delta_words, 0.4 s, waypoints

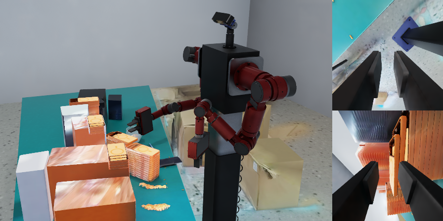R -202 776 1841, -71 12 -69, 9 99 8, 29. L 157 833 1518, -1 100 0, 50 0 87, 17. Camera 935, 0 34 94, 100 0 0

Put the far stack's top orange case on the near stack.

R right 68 down 25 near 64 tipnear 5 ccw 11 tipleft 5 open 2 L close 1
